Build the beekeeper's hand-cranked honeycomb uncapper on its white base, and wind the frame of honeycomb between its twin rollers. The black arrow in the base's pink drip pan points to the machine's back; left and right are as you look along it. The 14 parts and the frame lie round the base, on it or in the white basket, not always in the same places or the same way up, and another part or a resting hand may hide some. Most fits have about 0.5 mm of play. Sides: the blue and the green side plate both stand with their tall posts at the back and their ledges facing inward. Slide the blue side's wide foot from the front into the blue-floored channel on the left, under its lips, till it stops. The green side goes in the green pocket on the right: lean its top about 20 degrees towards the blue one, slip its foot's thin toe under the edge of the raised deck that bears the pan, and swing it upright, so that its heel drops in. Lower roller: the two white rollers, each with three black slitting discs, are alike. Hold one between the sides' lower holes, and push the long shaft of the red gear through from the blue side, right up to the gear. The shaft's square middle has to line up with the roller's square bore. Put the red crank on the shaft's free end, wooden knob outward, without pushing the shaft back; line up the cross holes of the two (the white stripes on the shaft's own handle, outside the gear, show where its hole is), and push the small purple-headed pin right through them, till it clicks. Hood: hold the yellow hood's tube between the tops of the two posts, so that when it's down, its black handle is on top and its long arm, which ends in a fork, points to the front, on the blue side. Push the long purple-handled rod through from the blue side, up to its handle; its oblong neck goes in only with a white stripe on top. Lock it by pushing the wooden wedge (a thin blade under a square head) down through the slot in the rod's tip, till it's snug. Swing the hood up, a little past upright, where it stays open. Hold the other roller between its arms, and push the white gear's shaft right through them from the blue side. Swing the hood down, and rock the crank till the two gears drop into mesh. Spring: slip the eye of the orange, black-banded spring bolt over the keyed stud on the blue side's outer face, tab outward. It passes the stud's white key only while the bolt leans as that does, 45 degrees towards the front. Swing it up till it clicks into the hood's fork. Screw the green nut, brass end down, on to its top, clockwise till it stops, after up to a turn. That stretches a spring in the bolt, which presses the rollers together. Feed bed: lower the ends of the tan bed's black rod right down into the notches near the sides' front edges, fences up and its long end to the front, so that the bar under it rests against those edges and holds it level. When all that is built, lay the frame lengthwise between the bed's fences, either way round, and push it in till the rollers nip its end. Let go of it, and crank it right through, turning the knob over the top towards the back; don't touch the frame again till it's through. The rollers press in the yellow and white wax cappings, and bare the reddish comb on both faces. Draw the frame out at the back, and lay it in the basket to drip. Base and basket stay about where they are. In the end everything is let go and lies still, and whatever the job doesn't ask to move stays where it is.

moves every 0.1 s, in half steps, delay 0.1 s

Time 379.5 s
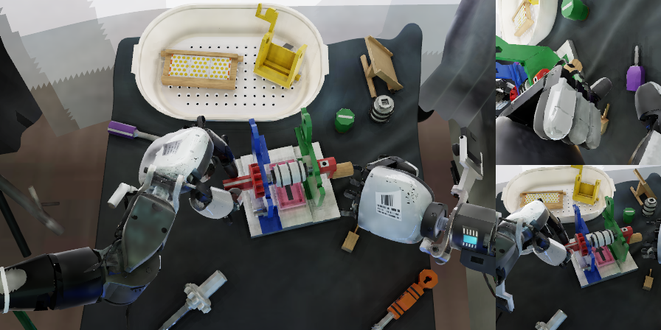C568 R551702317508594534597501476030 L492688317592535516480510597017

R507518505500490498500
R503516506500494500500
R502518504500494500500
R502512502
R500506500
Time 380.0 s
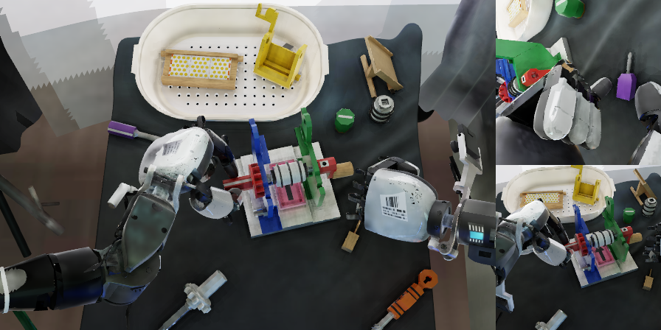C568 R552705318506594534598500481030 L492688317592535516480510597017

hold
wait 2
R502506500
R504512500500502500500
R502514500
R498516498
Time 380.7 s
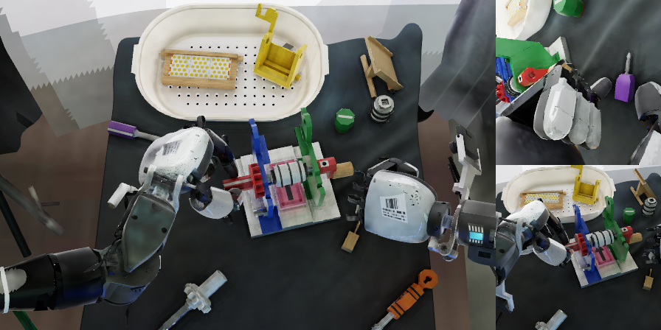C568 R552706318505594535598501482030 L492688317592535516480510597017

R500500500500500500500
hold
hold
hold
R502504500500500500468
